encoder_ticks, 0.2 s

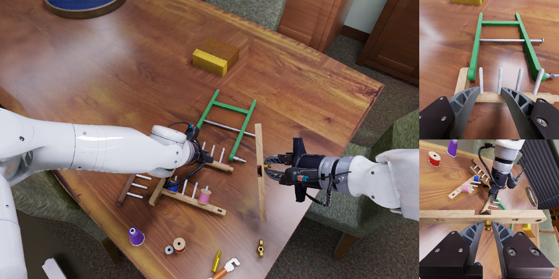R joints 34 -79 -87 -94 51 -45 -14, 492 -21 164, 23 76 -60, 70 30 65, 13. L joints -2 -43 36 -96 -126 10 38, 557 199 35, 57 -4 -82, -6 -100 0, 36. Camera 84 6 804, 56 18 -81, 30 -95 0
2436,1148,1058,982,2629,1539,1888,13,2021,1557,2455,955,615,2164,2481,36

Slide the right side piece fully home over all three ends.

2435,1179,1099,1004,2790,1538,2072,0,2021,1557,2455,955,615,2164,2481,0
